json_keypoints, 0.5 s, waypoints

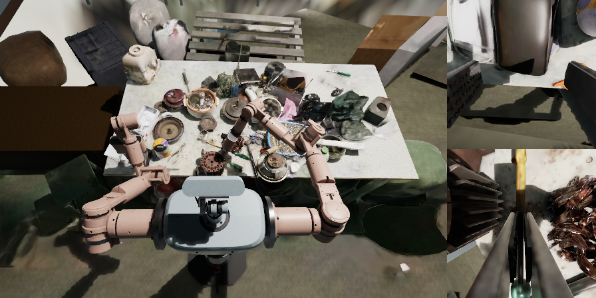R 473 -56 88, -7 28 -96, 87 -45 -19, 5. L 423 434 101, 1 3 -100, 2 -100 -3, 82. Camera -154 -8 1279, 46 -3 -89, -2 -100 2
{"right": {"points": [480.8, -89.9, 203.1, 461.9, -50.4, 90.7, 483.6, -61.6, 85.9]}, "left": {"points": [422.0, 430.5, 220.6, 424.0, 383.3, 99.2, 422.0, 484.9, 102.2]}}

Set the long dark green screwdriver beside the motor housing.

{"right": {"points": [477.3, -90.0, 186.3, 460.7, -51.6, 73.3, 478.2, -60.6, 69.5]}, "left": {"points": [420.1, 429.6, 219.6, 422.0, 382.3, 98.1, 420.0, 483.9, 101.1]}}
